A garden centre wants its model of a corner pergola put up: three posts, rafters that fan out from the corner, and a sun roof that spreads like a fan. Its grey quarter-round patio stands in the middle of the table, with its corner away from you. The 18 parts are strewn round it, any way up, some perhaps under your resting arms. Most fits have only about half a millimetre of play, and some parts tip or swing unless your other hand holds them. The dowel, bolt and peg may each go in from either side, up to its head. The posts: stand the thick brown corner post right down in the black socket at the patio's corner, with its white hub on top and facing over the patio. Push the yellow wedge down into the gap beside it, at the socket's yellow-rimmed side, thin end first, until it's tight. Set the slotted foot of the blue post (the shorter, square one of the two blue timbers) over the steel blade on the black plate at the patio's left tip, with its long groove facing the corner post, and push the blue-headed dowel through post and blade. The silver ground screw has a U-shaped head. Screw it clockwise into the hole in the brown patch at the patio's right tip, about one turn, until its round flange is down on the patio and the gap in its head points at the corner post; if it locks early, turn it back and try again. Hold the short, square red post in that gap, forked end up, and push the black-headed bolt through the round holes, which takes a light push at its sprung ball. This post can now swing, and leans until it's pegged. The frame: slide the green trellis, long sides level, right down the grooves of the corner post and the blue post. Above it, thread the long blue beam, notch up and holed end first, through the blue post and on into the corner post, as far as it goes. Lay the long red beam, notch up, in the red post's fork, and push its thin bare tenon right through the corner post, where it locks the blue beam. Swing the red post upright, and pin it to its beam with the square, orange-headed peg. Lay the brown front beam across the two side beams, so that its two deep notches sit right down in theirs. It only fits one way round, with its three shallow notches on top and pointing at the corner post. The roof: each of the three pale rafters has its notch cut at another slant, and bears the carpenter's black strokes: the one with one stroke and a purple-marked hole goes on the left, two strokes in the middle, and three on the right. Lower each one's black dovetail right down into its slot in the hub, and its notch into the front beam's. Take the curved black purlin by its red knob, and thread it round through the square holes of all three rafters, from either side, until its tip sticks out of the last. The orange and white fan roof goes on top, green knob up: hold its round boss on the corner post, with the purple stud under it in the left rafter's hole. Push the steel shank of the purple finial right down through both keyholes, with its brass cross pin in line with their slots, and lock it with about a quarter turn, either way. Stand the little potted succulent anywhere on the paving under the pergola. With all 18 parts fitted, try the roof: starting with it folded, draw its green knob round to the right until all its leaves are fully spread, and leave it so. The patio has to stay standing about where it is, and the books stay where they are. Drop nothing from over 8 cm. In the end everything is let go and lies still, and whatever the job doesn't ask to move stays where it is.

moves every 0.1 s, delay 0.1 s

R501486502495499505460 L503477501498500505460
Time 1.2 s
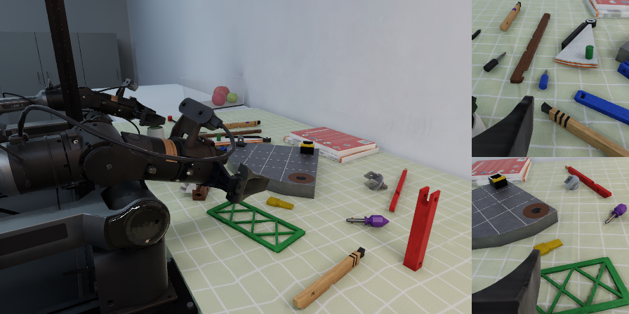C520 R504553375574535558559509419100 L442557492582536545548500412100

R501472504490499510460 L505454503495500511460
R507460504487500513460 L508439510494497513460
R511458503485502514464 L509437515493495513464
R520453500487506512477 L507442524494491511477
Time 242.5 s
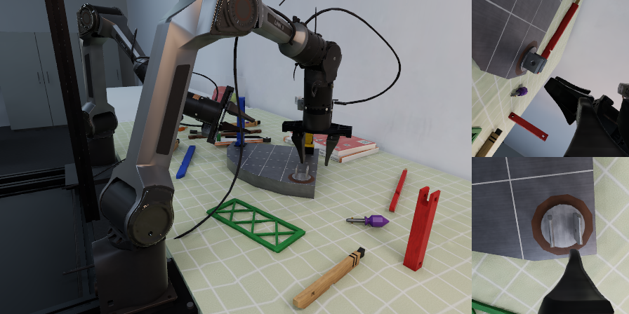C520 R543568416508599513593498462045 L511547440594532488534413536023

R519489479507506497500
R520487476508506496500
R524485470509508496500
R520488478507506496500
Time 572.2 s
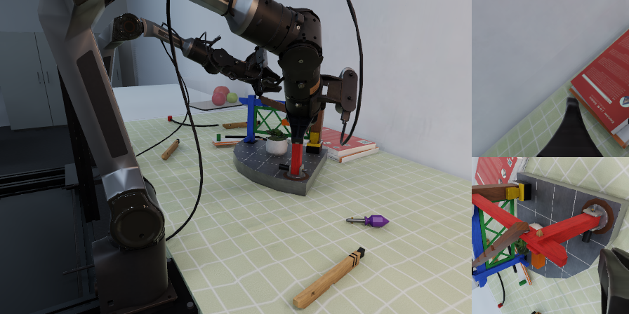C520 R534543408520570568480571432000 L536536511589534531504561421040

R498502496 L494473575496482488500
R498502497 L494475575495482488500
R498502497 L492481570491484490500
R498502497 L492478556488488490500
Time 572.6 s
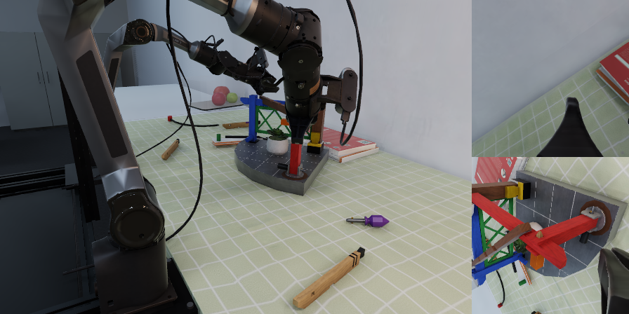C520 R534543408520571568480571432000 L536539530584537540515556418040

R498502497 L493478549487490490500
R498501497 L491483546486490491500
R499501498 L488486547486490492500
L487488546487490492500
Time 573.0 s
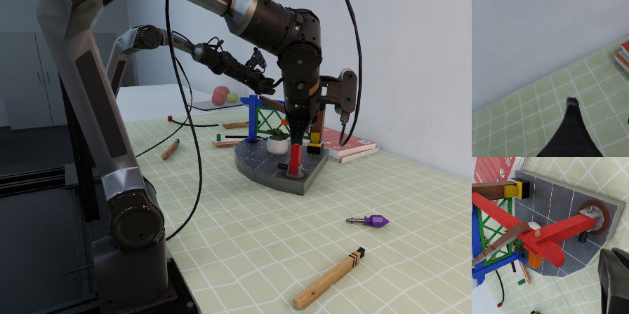C520 R534543407520571568480571432000 L534544543580544540520543412040

L486491543488490493500
L485493541489490494500
L485495539489490494500
L484497537490491495500
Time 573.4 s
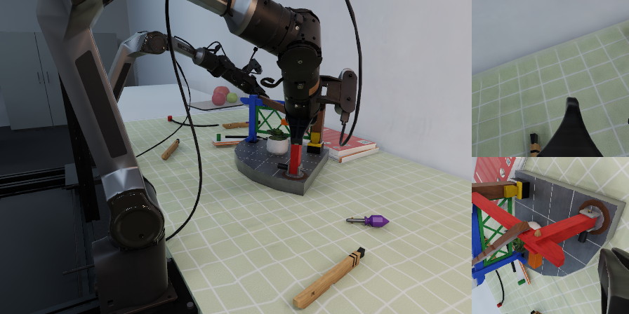C520 R534543407520571568480571432000 L530552554576554537525529407040

L483499535491491496500
L483500534491491496500
L482500531491491496500
L482501530492491497500
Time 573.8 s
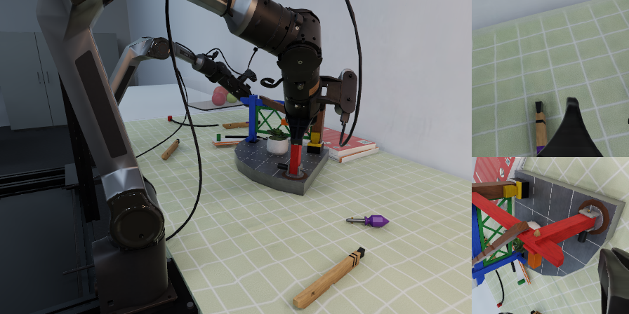C520 R534543407519571568480571432000 L523563561570563532528517405040

L483499528493491497500
L489490525496492495500
L491486522498493495500
L493484521499493494500
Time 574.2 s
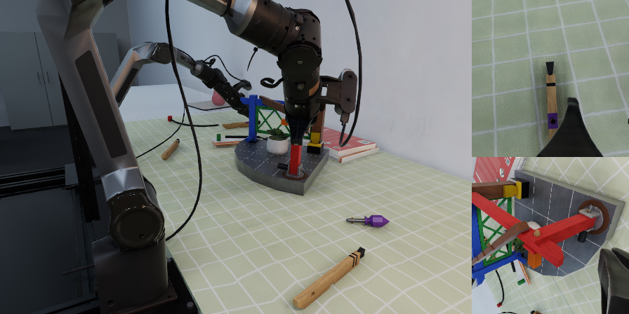C520 R534543407519571568480571432000 L517573565565571527531507405040

L494483521499493494500
L495482521500493494500
L496479520501493494500
L498477520501493493500
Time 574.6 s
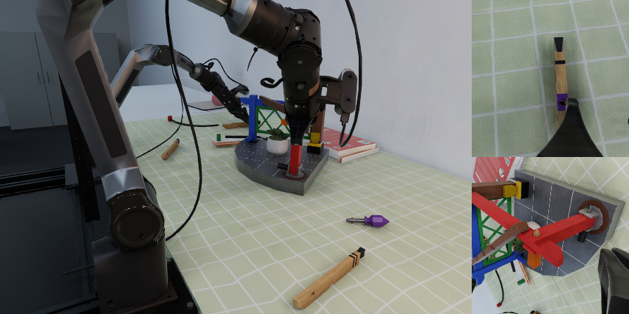C520 R534543407519571568480571432000 L514578566563574523532503405040

L499475520502493493500
L499476520502493493500
L499476520502493493500
L498478520502493494500
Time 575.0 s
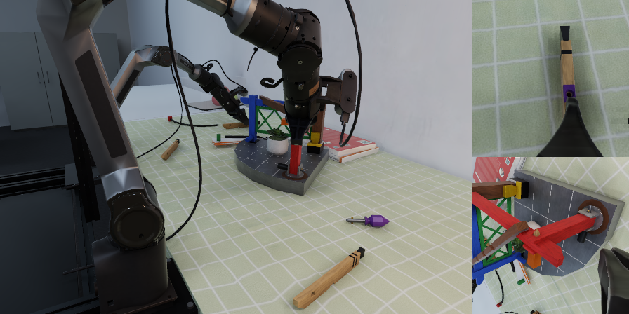C520 R534543407519571568480571432000 L513579567562575522533501405040

L499478519502493494500
L500478518502494494500
L500478517503494494500
L501478516503494494500
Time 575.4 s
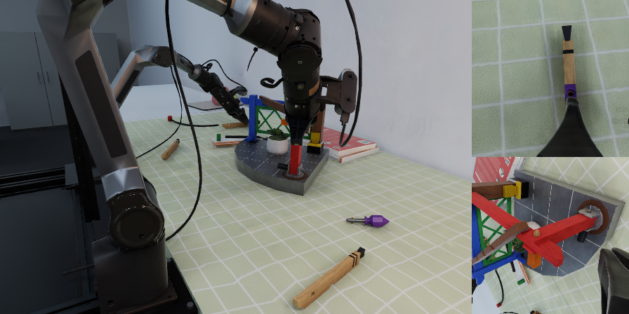C520 R534543407519571568480571432000 L512579568563575522534500406040

L501478516503494494500
L501478516503494494500
L501478516503494494500
L501478516503494494500
L501478516503494494500
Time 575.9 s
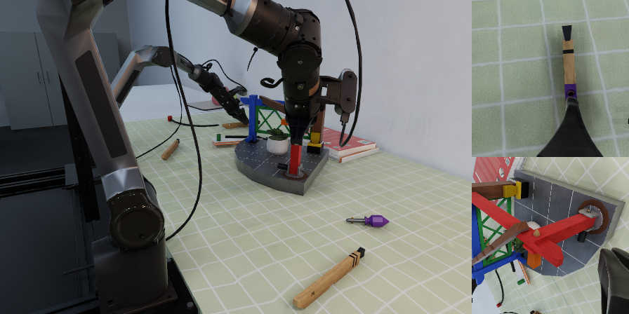C520 R534543407519571568480571432000 L512579568563575522534500406040

L501479514503495495500
L502481511503496495500
L503484508503498497500
L503486506503499497500
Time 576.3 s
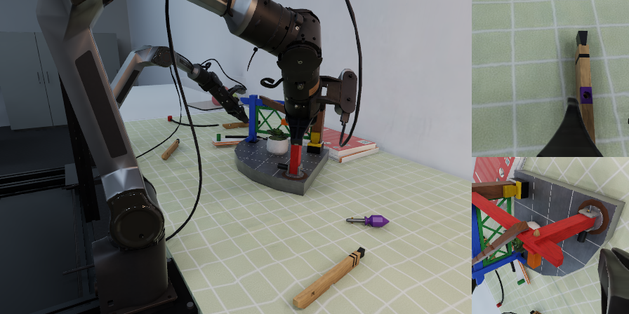C520 R534543407519571568480571432000 L512578570563574524537498407040

L503486505503499497500
L502488504503499498500
L502488504503499498500
L502489504503499498500
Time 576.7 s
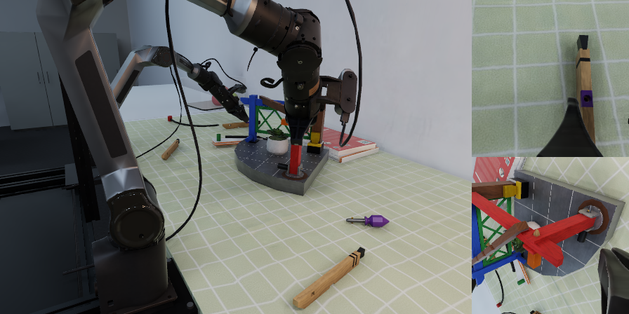C520 R534543407519571568480571432000 L512577571564573524538498407040

L502489504503499498500
L502489504503499498500
L502489504503499498500
L502489504503499498500
L502489504503499498500
L502490503503500499500
L501491502
L501492501
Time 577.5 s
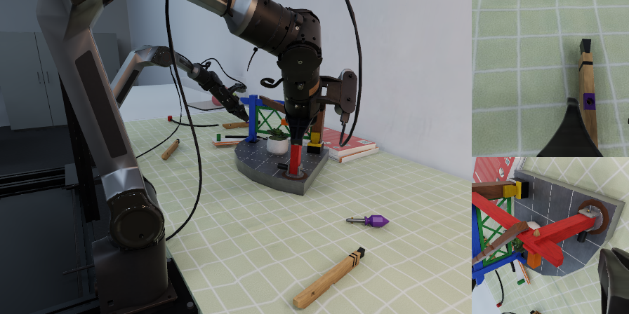C520 R534543407519571568480571432000 L512576572564572526538499408040

L501493501
L501494501
L501494501
L501495501
L501495501
L500497500
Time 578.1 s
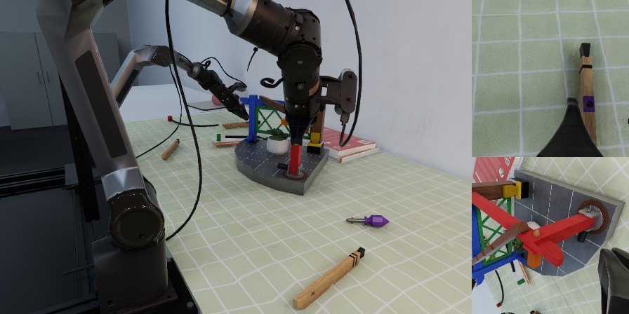C520 R534543407519571568480571432000 L513575572564572526538499408040

hold
hold
hold
hold
